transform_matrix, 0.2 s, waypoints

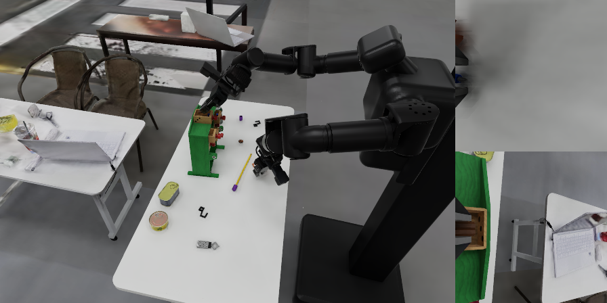R 674 -30 310, 65 8 -75, 12 -99 0, 16. L 414 3 18, 24 -24 -94, 72 69 1, 23. Camera 330 950 1042, 17 -70 -69, -97 -24 0
right matrix: 0.748 0.118 0.653 0.674 0.088 -0.993 0.079 -0.030 0.658 -0.001 -0.753 0.310; gripper: 0.016
left matrix: -0.652 0.719 0.239 0.414 0.678 0.695 -0.240 0.003 -0.339 0.006 -0.941 0.018; gripper: 0.023

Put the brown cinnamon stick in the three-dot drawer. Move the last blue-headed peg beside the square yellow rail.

right matrix: 0.747 0.117 0.654 0.677 0.089 -0.993 0.076 -0.030 0.658 0.002 -0.753 0.304; gripper: 0.000
left gripper: 0.024
